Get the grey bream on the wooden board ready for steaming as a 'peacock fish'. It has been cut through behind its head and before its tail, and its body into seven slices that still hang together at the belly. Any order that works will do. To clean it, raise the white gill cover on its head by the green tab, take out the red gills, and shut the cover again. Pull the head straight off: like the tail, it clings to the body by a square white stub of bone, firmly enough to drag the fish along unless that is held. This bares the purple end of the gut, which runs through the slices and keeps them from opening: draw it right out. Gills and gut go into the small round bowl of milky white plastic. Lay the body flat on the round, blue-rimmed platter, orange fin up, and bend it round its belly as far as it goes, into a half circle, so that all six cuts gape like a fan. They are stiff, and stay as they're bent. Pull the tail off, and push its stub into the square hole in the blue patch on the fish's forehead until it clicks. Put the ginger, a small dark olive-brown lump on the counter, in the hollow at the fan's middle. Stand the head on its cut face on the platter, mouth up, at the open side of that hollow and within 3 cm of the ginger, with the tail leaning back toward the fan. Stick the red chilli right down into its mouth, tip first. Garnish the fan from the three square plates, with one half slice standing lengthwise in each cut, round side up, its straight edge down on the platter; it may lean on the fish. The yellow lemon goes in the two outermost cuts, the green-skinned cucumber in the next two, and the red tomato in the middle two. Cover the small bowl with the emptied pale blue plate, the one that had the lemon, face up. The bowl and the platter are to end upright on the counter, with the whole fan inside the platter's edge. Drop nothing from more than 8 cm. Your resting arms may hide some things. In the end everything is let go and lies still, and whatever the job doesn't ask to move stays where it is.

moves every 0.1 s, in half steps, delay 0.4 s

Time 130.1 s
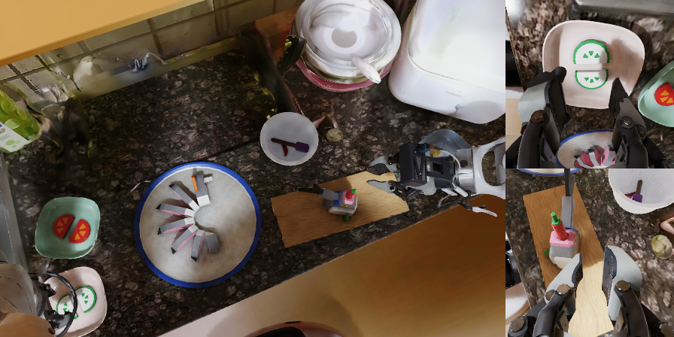C571 R555679308416553510508494599020e642607241 L408685246488599493453500588040e460558232

R481514560507498464500e453486565
R482510550507496464500e454488558
R484512538504496464500
R486510533504498464500
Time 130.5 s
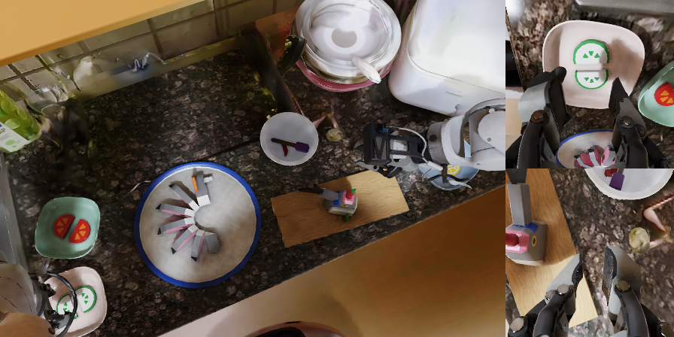C571 R552683320433573512506489599020e636603253 L408685246488599493453500588040e460558232

R486506533505498465500
R489502519504496480500
R490500518503498484500
R499504520503500481500
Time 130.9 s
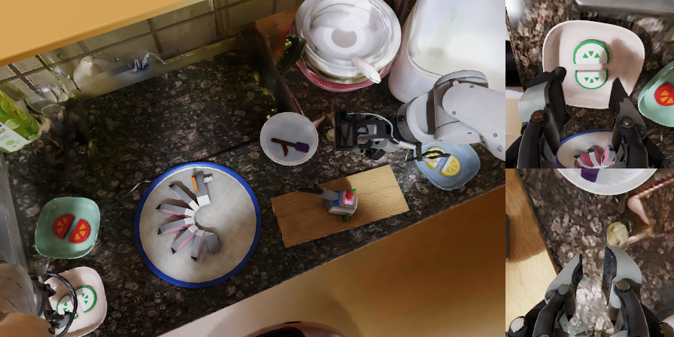C571 R550687329455588514501485599020e627600265 L408685246488599493453500588040e460558232

R493500515503498487500
R494500513501498483500
R498502514501500477500
R493500515504498477500
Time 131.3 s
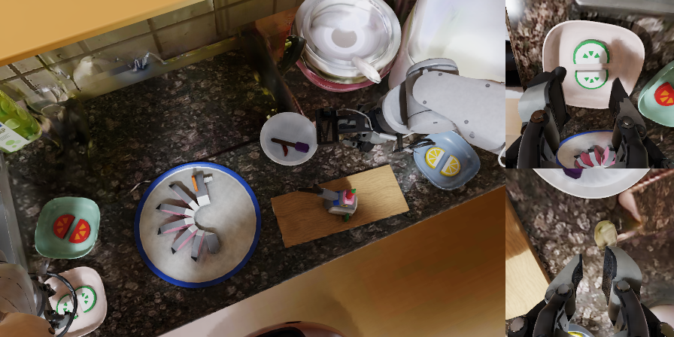C571 R549688333470594516497483598020e619597271 L408685246488599493453500588040e460558232

R494500513504498477500
R496500515502498478500e459502521
R494500513502498478500e461504519
R495502506500498487500
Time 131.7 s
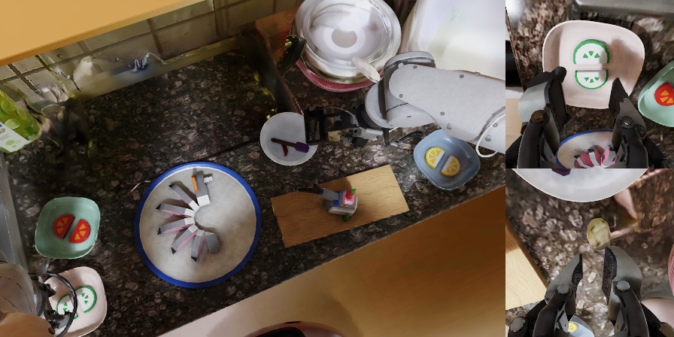C571 R549689335483597516494482598020e612595276 L408685246488599493453500588040e460558232

R493502502
hold
hold
hold
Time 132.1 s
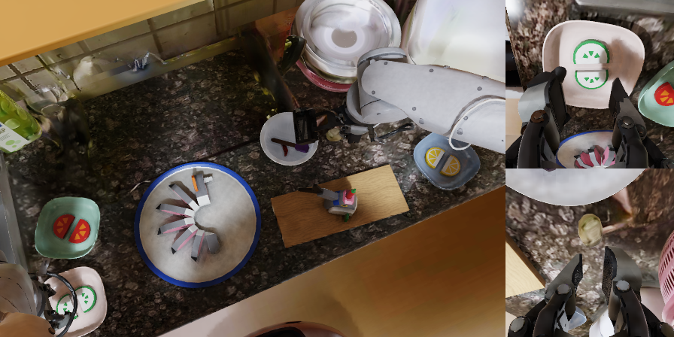C571 R548689338498598518490482598020e605595279 L408685246488599493453500588040e460558232

hold
R499514502500498500532
R499528504500498500532
R500524503500498500521
R502522501
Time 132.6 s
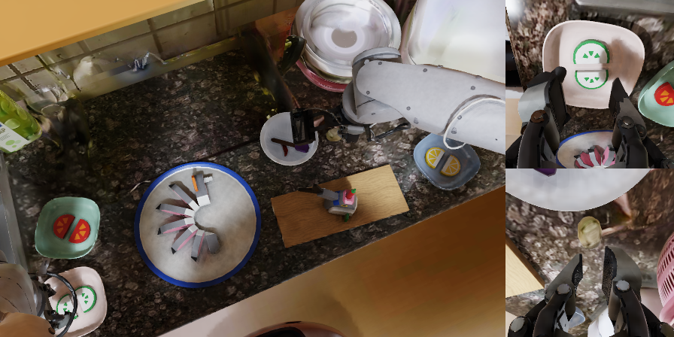C571 R548689338499598518490482598020e603595280 L408685246488599493453500588040e460558232

R502522501
R501518498
R500514500
R499512502
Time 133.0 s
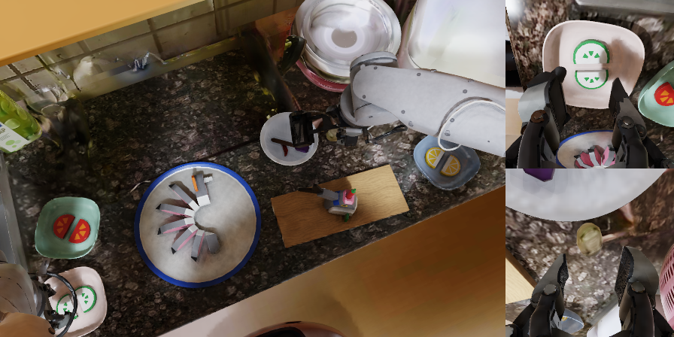C571 R548693339498598518489482598051e602597281 L408685246488599493453500588040e460558232

R502514501
R502514501
R502514501
R500514500
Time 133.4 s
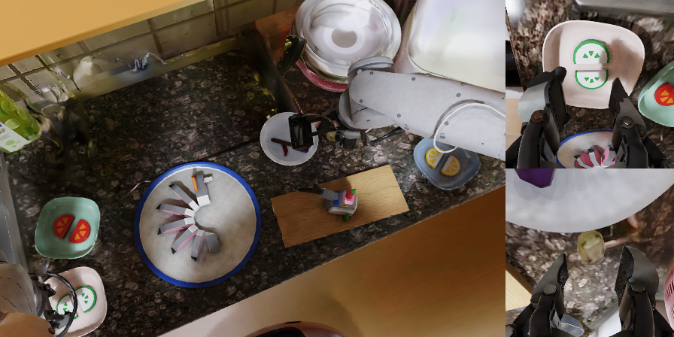C571 R547696339498598518489482598051e601598281 L408685246488599493453500588040e460558232

R501510498
R500504500
R502502501
hold
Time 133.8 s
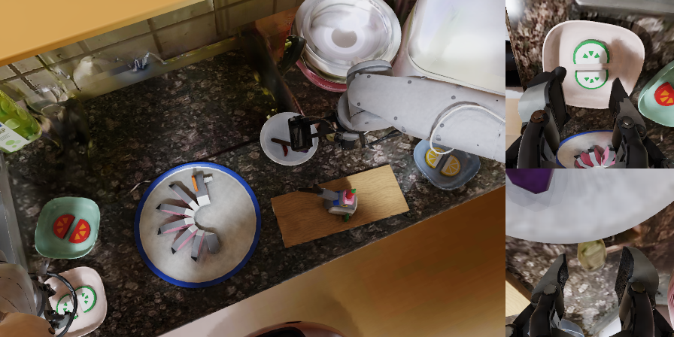C571 R547699339498598518489482598051e601599281 L408685246488599493453500588040e460558232

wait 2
R502500501500500500460 L500510500500500500522
R500500500500500500460 L500522500500500500522
R500500500500500500460 L500526500498500499514
R500500500500500500472 L500524500
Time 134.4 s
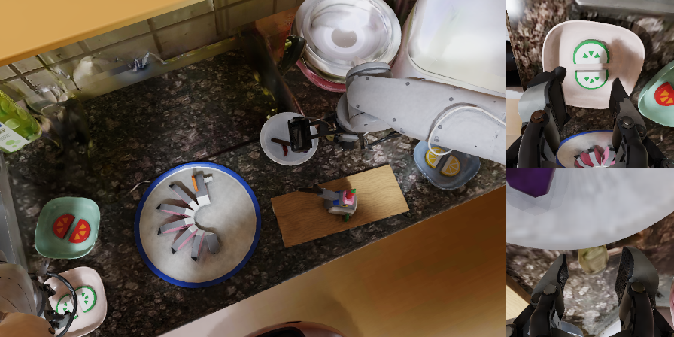C571 R548700339498598518489482598051e600600281 L408685246488599493453500588040e460558232

R500490500500500500472 L500520500
R500482500500500500472 L501520498
R498454499 L500518500
R497434497 L502518501
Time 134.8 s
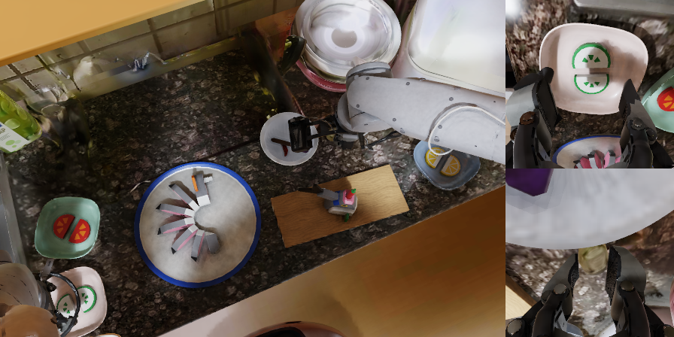C571 R548700339498598518489482598029e601599281 L408688246488599493453501588061e459560233

R483422496501508506490 L502518501
R475424489499516507490 L503518500
R480452493500510503490 L500510500
R476456491500512503490 L500504500
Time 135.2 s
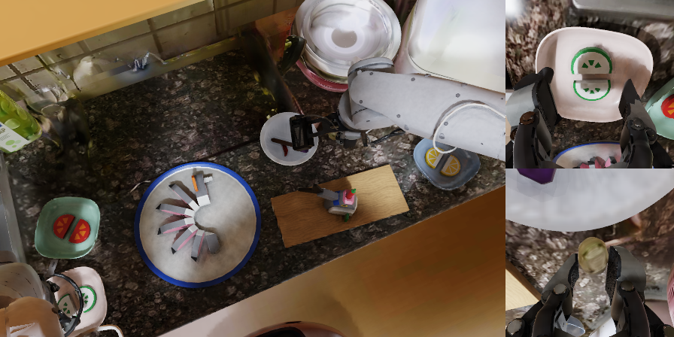C571 R548695338499598517489483598029e602597281 L408691246488599493453501588061e457563234

R470450480498520506490e501492498
R451442475499522507490e497492500
R448452469498524506490
R441468464498522506490
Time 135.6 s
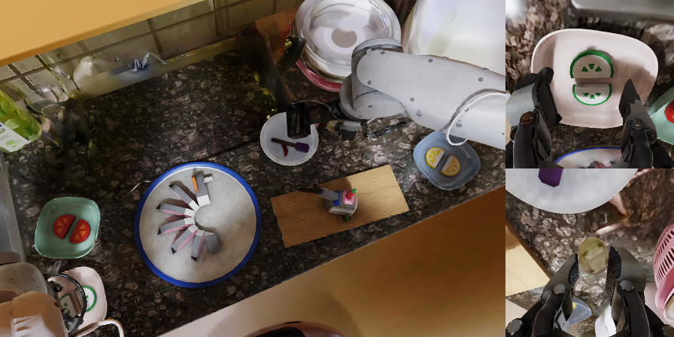C571 R545683337498599517498483599029e603593280 L408694246488599493453501588061e457565235

R437478463498520506490
R435490459496518505490
R435496459496518505490
R435500456496518505490
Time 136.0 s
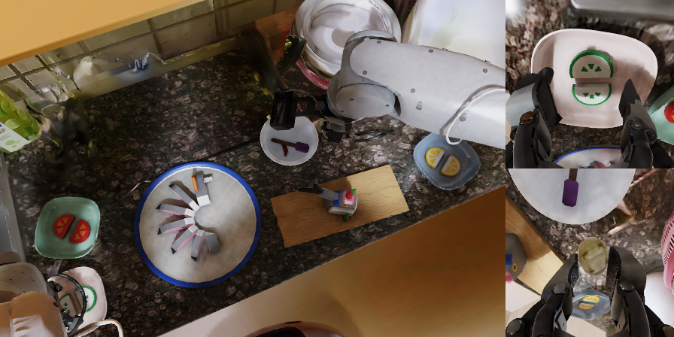C571 R537675331497599515516485598029e602591280 L408694246488599493453501588061e457565235

R436500455496518502490
R436500455496518502490
R435500456496518505490
R437500457496520505490
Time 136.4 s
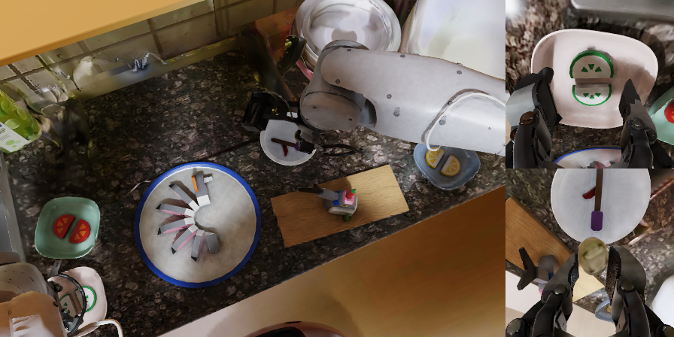C571 R525673324495599514532488594029e596590282 L408694246488599493453501588061e457565235

R435500456496520505490
R434500458496518505490
R435500459496518505490
R435498459496520505490
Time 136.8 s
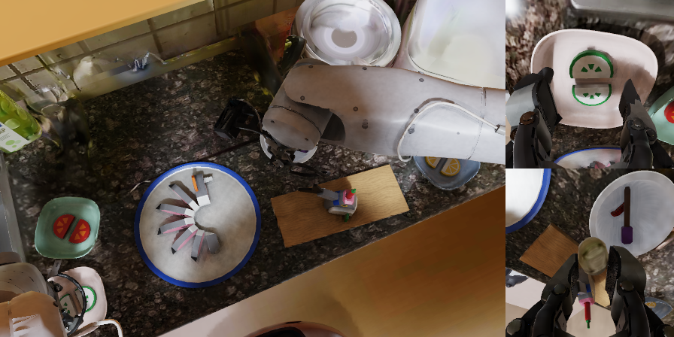C571 R514673317495599512545491589029e589590284 L408694246488599493453501588061e457565235

R435498459496520505490e448500500
R434500458496518505490
R437500460497518503490
R438504459496520505490
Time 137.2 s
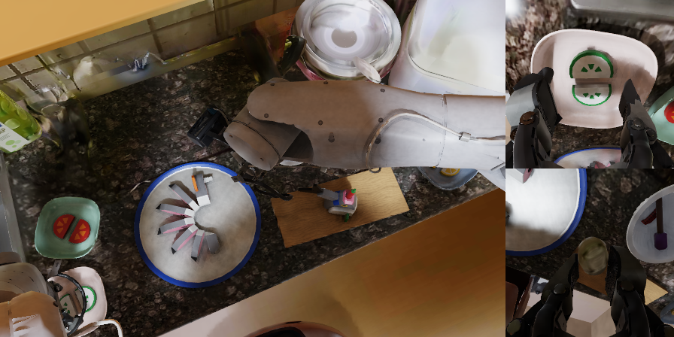C571 R501673308494599511560495580029e579592285 L408694246488599493453501588061e457565235

R440508460496520505490
R449522465496524505490
R458530470493528505490
R475522479495518503490
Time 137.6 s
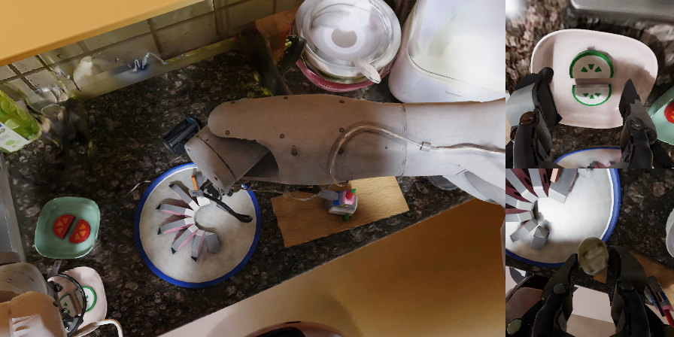C571 R489673301493599509572499570029e569593285 L408694246488599493453501588061e457565235

R482520485496514502490
R480522486496516502490
R486518488496510502490
R493510499502510501490
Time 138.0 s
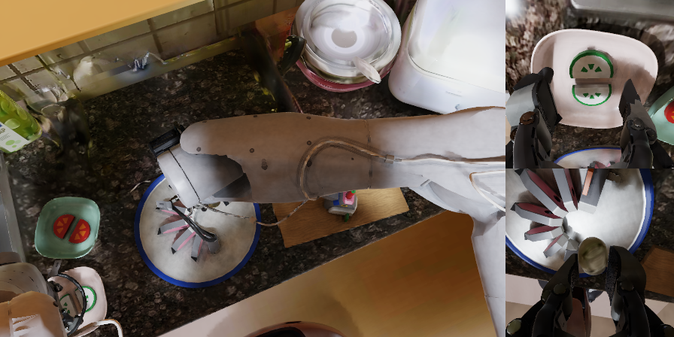C571 R480677295492599508583503556029e562598284 L408694246488599493453501588061e457565235

R488510498499516502490
R494506501500510500490
R493504502502510501490
R493506496499514502490e485476493
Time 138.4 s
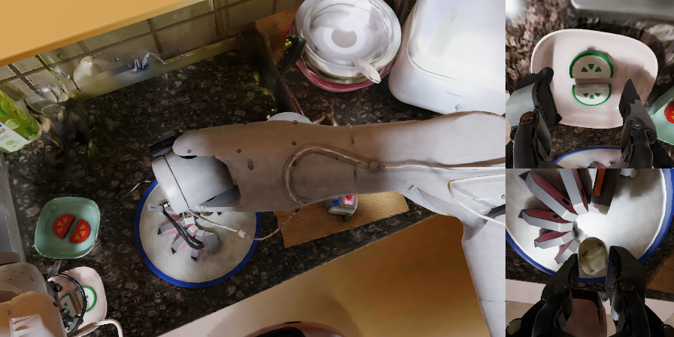C571 R477681292490599506588506548029e558599284 L408694246488599493453501588061e457565235

R494508498500512500490
R493506502500512500490
R494508498497514500490
R493506499499514502490
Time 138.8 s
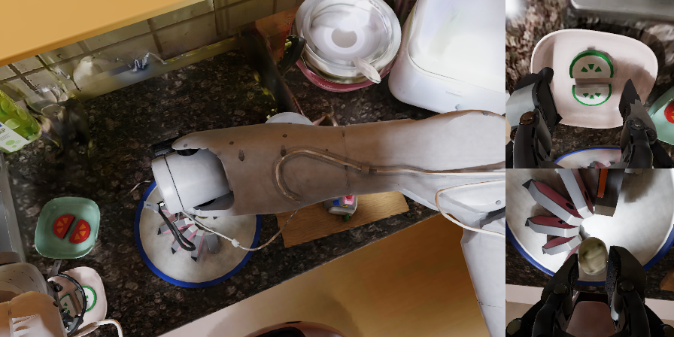C571 R475683291490599505592508539029e555595282 L408694246488599493453501588061e457565235

R497502500500508500490
hold
hold
hold
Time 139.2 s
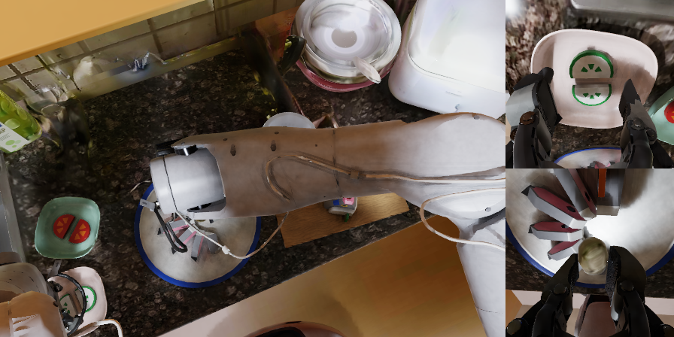C571 R473685290489599504595509529029e553593281 L408694246488599493453501588061e457565235

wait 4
R498504499 L502504501
R500510497 L502506501500498500500
R501516496 L502508501
R501518496e488482493 L502508501500498500500
R501516496e485474490 L504508501
R503508505 L503508503500498500500
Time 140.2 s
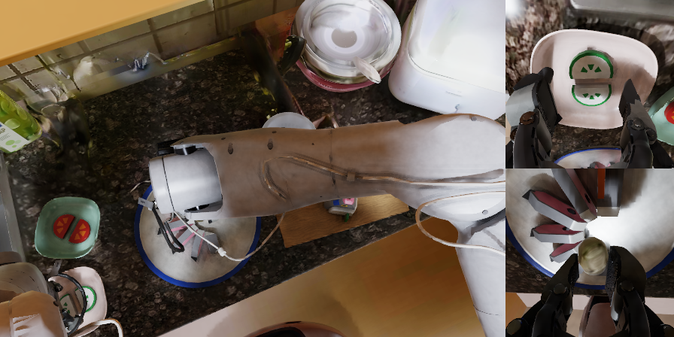C571 R473685290490599505596509527029e552592281 L408694246488599493453501588061e456565235

R502510504 L502508501
R500514500 L502508501
R500516497e482480487 L503510500
R500516497e477472484 L502510501
